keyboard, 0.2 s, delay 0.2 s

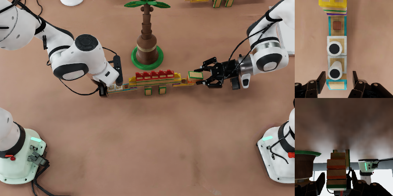R 198 965 516, -94 34 -7, 7 0 -100, 55. L -205 996 474, 0 100 -1, 15 -1 -99, 55. Camera 1048, -2 92 40, 100 2 0

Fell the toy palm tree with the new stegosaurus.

R> x1 L> f1 x1
